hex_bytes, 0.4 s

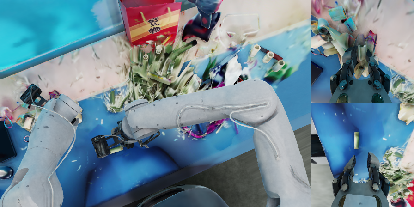R -124 1061 128, -35 93 -12, -40 -3 92, 35. L -383 1103 257, -40 87 29, 59 0 81, 23. Camera 1148, 0 97 24, 100 0 0

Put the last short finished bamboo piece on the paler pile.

8AD76E8A97F27B78B7B48800800800801806807FFF
